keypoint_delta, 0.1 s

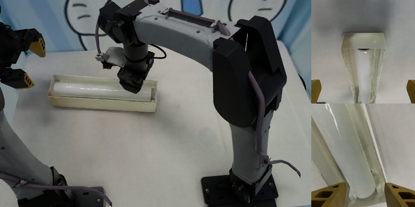R -31 547 349, -2 100 5, 35 -3 94, 41. L -303 498 350, 27 96 -4, 6 2 100, 93. Camera 637, 4 89 45, 100 -4 0

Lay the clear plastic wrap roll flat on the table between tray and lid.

R466495500508500501493500496 L500500500500500504500500496
